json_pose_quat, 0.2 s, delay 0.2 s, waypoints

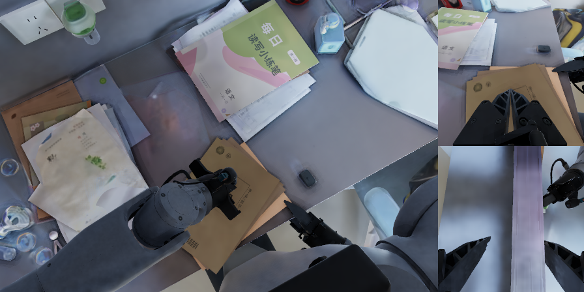R 104 -149 -35, 95 32 -1, 0 1 100, 75. L 214 -60 37, 11 -61 -79, -98 -17 0, 0. Camera 133 17 837, 20 -11 -97, -47 -88 0
{"right": {"position": [0.104, -0.149, -0.035], "rotation": [0.413, 0.412, 0.578, 0.571], "gripper": 0.075}, "left": {"position": [0.214, -0.060, 0.037], "rotation": [0.209, 0.724, -0.608, 0.250], "gripper": 0.000}}

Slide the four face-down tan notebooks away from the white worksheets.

{"right": {"position": [0.082, -0.152, -0.041], "rotation": [0.406, 0.416, 0.585, 0.565]}, "left": {"rotation": [0.209, 0.724, -0.608, 0.251], "gripper": 0.001}}
